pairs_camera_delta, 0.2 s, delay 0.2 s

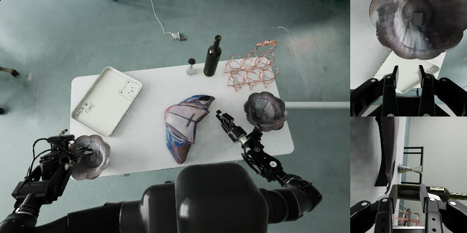R 218 -11 1088, -53 -70 48, -11 -50 -86, 36. L -406 140 971, -2 -11 99, -100 8 -1, 39. Camera 1166, -1 -31 -95

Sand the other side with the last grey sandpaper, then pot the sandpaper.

R: position x=+2 y=-2 z=-17 rotation rx=+0.7 ry=-0.4 rz=+0.3 grip=+1 | L: grip=+1
